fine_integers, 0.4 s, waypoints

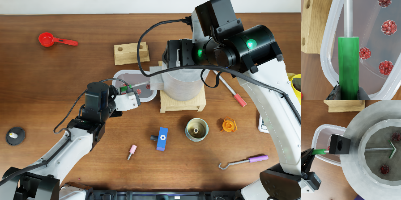R 360 -44 324, 39 37 -85, 19 -93 -32, 95. L 352 156 108, 73 -21 -65, -68 -27 -68, 15. Camera 30 33 898, 35 1 -94, 1 -100 -1
35969,-4432,32376,-27115,-1725,-6032,9454,35224,15616,10768,-19914,16504,-10916,1452

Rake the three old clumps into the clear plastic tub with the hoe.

35967,-4433,32366,-27117,-1726,-6030,9471,35482,14404,11549,-20063,15800,-11202,0
